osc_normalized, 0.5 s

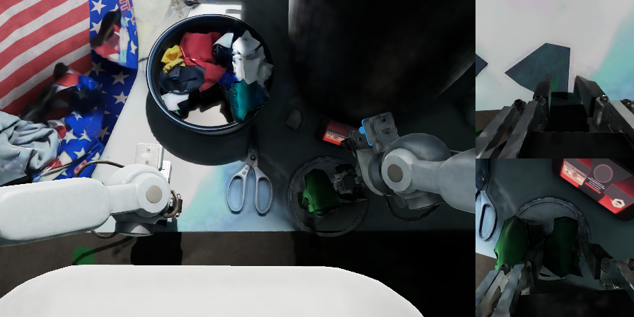R 373 -220 71, 17 15 -97, 32 -94 -9, 49. L 328 137 18, 14 -1 -99, -6 -100 0, 33. Camera 87 -10 1174, 29 0 -96, 1 -100 0

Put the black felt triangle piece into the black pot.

[0.000, 0.000, 0.000, 0.000, 0.000, 0.000, 0.02, 0.002, 0.002, -0.013, 0.005, -0.007, -0.004, 1.00]
